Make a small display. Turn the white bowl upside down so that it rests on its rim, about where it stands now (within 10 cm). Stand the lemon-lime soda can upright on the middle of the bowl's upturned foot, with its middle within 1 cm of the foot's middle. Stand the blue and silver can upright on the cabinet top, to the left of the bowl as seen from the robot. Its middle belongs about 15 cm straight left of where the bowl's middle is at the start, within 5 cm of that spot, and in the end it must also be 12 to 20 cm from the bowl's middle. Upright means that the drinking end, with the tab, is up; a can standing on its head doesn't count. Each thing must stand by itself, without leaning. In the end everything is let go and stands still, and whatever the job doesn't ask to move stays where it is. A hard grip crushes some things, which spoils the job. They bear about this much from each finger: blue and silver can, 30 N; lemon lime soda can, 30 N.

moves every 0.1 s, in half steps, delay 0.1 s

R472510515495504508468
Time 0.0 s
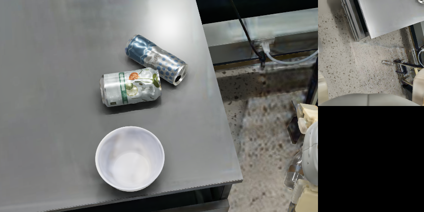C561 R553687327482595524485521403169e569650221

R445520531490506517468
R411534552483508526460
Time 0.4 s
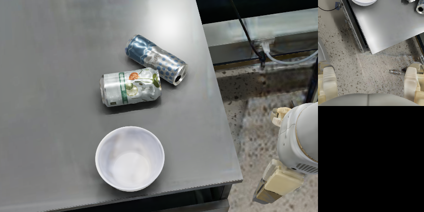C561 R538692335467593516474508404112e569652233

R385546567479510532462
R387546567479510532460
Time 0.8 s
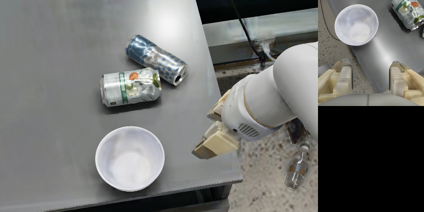C561 R514700349446584506466486407052e566657252

R413542548484508525490
R443536529488508517500
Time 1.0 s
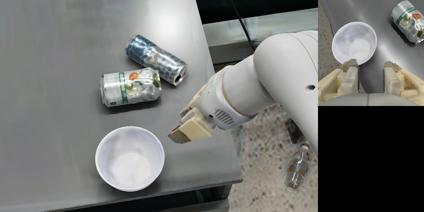C561 R505703353439579504465477409042e565660259

R462534514491504511500e492506521
R483518504495502506500
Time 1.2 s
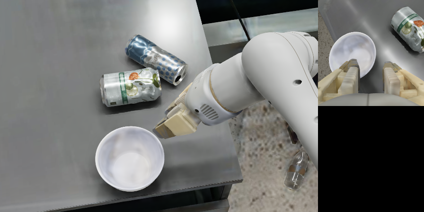C561 R501706355435576502465472411042e564661262

R494508503
hold
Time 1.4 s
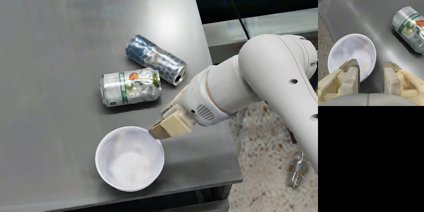C561 R500707355435576502465472411042e564661262

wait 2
R483532506
R467562513
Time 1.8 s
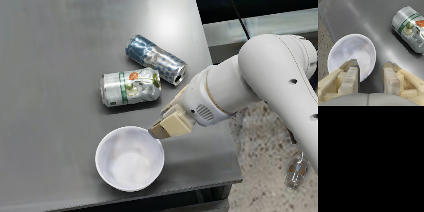C561 R499709356435576503464472411042e564661263

R461562506
R466548501
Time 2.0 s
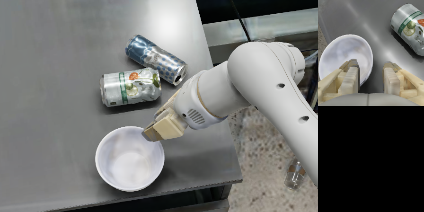C561 R495716357435576502464472411042e563662264

R476530500
R482522500
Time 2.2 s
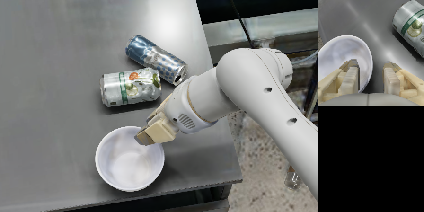C561 R492719357435576502464472411042e563662265

R490510499500500500460
R496506500498500500460
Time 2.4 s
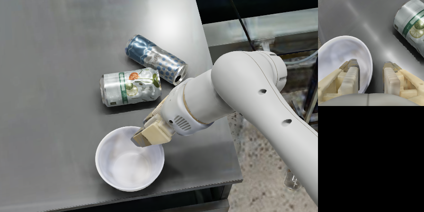C561 R491720357435576502465472411027e563662265

R500502500500500500473
R500500500500500500493
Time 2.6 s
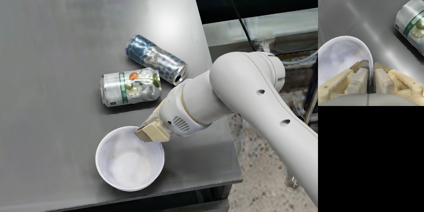C561 R491720357435576502464472411006e563662266

R500500500500500500495
R500502500500500500495
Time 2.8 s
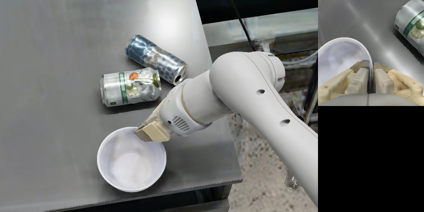C561 R491720357435576502464472411006e563662266

R500500500500500500495
R500472500
R500444500
